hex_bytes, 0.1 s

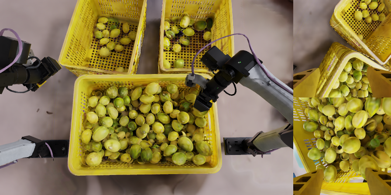R 206 704 138, -40 82 -40, 39 55 74, 62. L -354 647 231, 13 93 34, 79 -30 54, 69. Camera 1070, 1 98 22, 100 -1 0

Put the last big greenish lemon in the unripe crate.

7C57A483C7F87DC7EE55080080080080080080044A
